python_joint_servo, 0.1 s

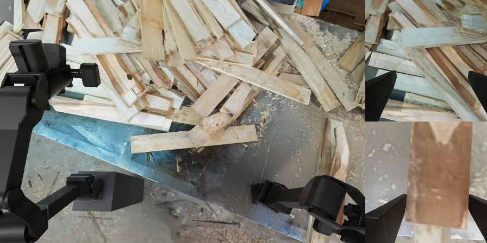R joints -122 85 55 -65 -13 -103, -81 -509 65, 24 -4 -97, -32 -95 -4, 68. L joints 1 71 73 -44 1 2, 353 311 265, 74 1 -67, 0 -100 -1, 86. Camera 10 -15 818, 31 0 -95, 2 -100 1
right.servo_j([-2.122, 1.481, 0.952, -1.130, -0.221, -1.801])
right.gripper.move(0.068)
left.servo_j([0.017, 1.234, 1.277, -0.776, 0.009, 0.026])
left.gripper.move(0.086)

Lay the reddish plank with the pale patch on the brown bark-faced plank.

right.servo_j([-2.121, 1.491, 0.949, -1.127, -0.220, -1.803])
right.gripper.move(0.054)
